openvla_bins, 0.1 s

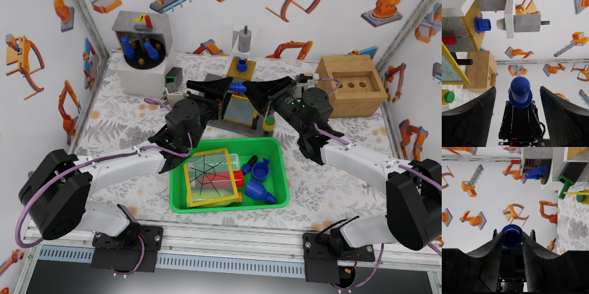R 75 -163 729, -62 -70 36, -2 47 88, 25. L 15 -160 731, 33 -82 46, 3 -48 -88, 60. Camera 850, 1 -47 -88

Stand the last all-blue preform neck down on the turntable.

128 128 128 128 128 128 33 128 128 128 128 128 128 162
